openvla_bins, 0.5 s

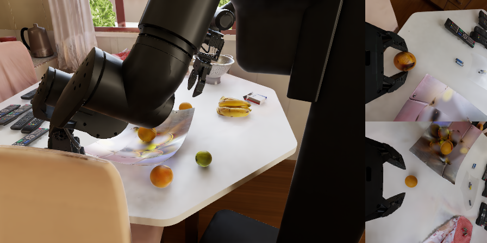R 36 -115 1170, -34 86 38, -21 -47 86, 82. L -349 173 787, -26 69 68, 93 0 36, 66. Camera 547, 0 -88 -48

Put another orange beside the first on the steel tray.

128 128 129 128 128 128 222 131 111 124 128 129 129 64
